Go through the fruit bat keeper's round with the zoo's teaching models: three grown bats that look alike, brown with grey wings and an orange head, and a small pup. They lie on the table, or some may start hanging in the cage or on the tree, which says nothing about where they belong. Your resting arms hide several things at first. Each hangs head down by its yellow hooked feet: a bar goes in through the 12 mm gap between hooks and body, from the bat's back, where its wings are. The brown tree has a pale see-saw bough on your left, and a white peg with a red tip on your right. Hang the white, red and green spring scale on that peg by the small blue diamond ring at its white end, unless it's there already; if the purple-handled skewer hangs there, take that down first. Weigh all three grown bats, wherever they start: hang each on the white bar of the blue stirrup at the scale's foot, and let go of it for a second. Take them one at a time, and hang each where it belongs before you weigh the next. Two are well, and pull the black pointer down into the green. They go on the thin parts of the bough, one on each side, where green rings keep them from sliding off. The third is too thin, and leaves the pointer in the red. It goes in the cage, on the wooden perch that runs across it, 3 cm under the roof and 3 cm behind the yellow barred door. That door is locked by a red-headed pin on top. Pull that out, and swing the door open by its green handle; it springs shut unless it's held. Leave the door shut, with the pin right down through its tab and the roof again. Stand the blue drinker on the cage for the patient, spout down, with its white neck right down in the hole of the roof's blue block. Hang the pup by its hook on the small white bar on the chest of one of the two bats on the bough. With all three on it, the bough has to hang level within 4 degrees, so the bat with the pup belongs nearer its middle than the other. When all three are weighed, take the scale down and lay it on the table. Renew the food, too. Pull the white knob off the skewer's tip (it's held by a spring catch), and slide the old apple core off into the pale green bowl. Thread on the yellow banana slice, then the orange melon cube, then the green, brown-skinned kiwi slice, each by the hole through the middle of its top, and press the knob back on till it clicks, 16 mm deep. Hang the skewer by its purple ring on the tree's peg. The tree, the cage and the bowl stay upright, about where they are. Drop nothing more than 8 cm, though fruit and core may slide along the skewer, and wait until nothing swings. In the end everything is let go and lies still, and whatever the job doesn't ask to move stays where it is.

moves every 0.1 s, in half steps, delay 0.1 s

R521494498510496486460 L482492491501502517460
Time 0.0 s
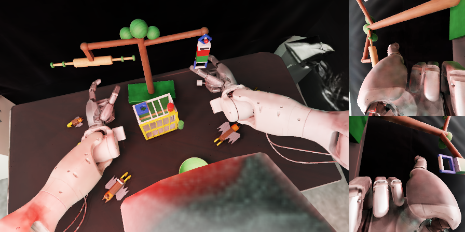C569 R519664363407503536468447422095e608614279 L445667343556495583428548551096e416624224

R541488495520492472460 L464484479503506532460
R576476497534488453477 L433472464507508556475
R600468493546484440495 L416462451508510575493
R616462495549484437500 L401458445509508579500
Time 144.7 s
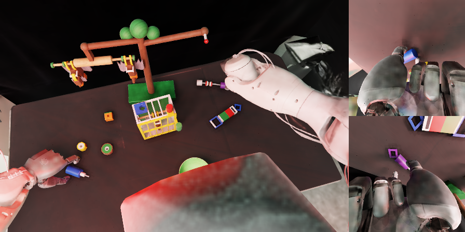C569 R555689364524597498489500401043e600612284 L405698277502600501531498595027e398598198

L500502500498500499476
L500502500498500499477
L501500498500500500477
hold
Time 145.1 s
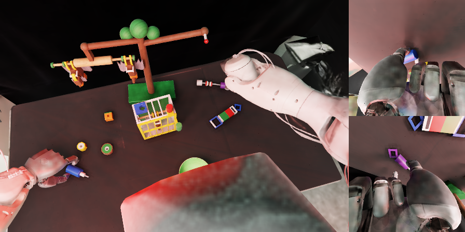C569 R555689364524597498489500401043e600612284 L405698277502600501531498595027e398599198

hold
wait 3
L500480500
L500458500
L504446507499492496490
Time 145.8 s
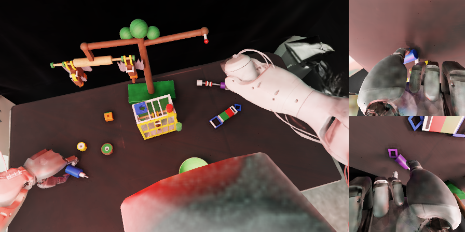C569 R555689364524597498489500401043e600612284 L406693277503600501530498595027e398597195

L509446511499484489490
L529446529498460470490
L548448545497438453490
L553452548493432444490
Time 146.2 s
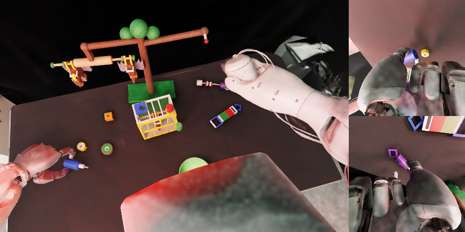C569 R555689364524597498489500401043e600612284 L412683283524597503502496600027e398595192

L555454547488430438490
L554456544485434435490
L551458541483438435490
L550458537480440432490
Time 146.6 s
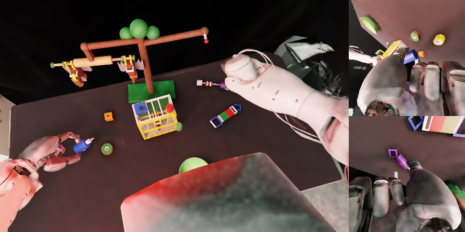C569 R555689364524597498489500401043e600612284 L424673293563576517455518587027e398595192

L550456535476442429490
L550456535475446426490
L549456533473448426490
L548456530470452423490
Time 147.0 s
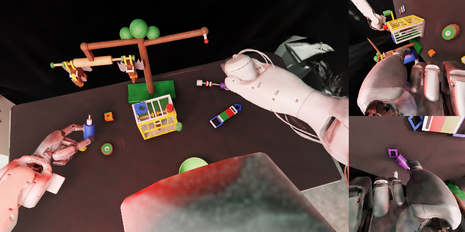C569 R555689364524597498489500401043e600612284 L434663300584538538446562556027e398596193

L548456530469454420490
L548458528466458422490
L547458526466462422490
L545458525466464422490
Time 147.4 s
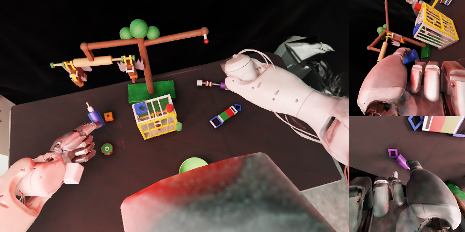C569 R555689364524597498489500401043e600612284 L444653307579500562483596522027e398598195

L545460525464468421490
L547460524462472421490
L548460522460474420490
L548462522460476422490
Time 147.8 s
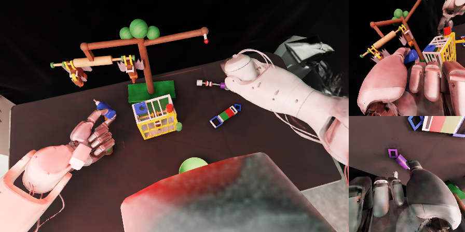C569 R555689364524597498489500401043e600612284 L454645312554479582541591496027e399600199

L548462522460478422490
L548462520458482422490
L548462520455486423490
L547466517456490427490
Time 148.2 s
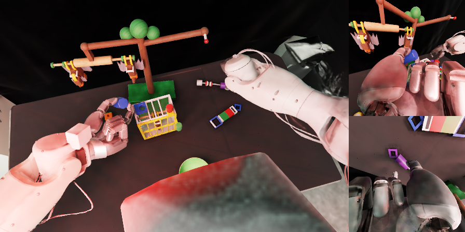C569 R555689364524597498489500401043e600612284 L465636316529484594586547482027e400604204

L548470516459494432490
L538486513467496447490
L528500510474498459490
L513516506487500480490
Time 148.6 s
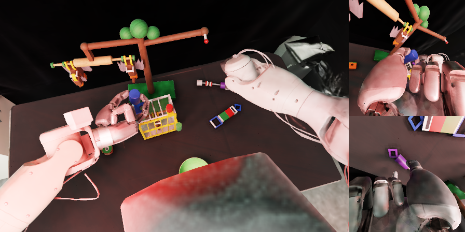C569 R555689364524597498489500401043e600612284 L473633319521499598598502479027e402607209

L504524501
L502516501
hold
hold
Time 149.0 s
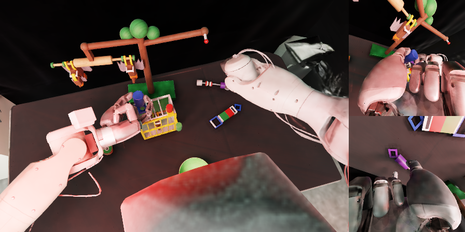C569 R555689364524597498489500401043e600612284 L473637319522500598598500478027e403609210

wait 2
L499508502493500494490
L499516504487500488490
L499522502491500493490
L501522498
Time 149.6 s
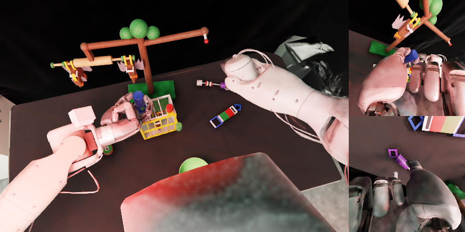C569 R555689364524597498489500401043e600612284 L473640320522504598598494479027e403610211

L501514498
hold
hold
hold
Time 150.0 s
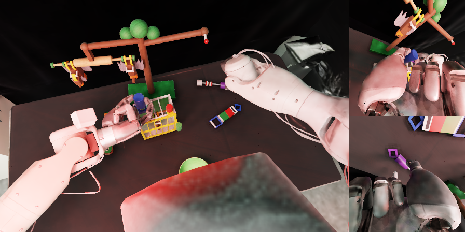C569 R555689364524597498489500401043e600612284 L473641320522504598598494479027e404610211

L500504500502500501490
L500506500503500503490
L500510500
L500512500
L500506500
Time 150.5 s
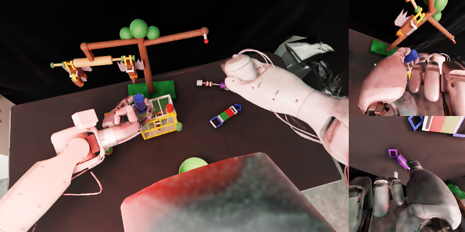C569 R555689364524597498489500401043e600612284 L473643320522503598598496478027e404611211

hold
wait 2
L500508500
L500514500
L498514499
